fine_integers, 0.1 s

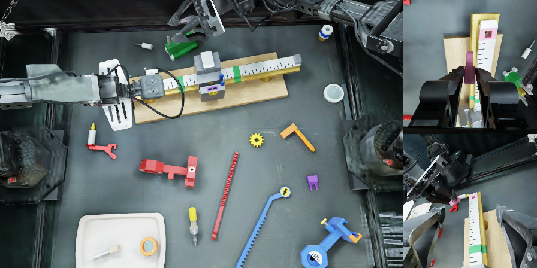R 265 62 222, -28 93 -25, 87 14 -46, 65. L 136 185 132, 29 -12 -95, 95 17 27, 13. Camera -171 13 885, 27 -1 -96, -3 -100 0
26494,6242,22199,-14411,-11712,-5454,6500,13566,18513,13163,18400,21482,1425,1307

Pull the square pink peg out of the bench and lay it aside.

26499,6242,22187,-14400,-11729,-5462,6500,11238,18655,12249,19835,21972,1984,0
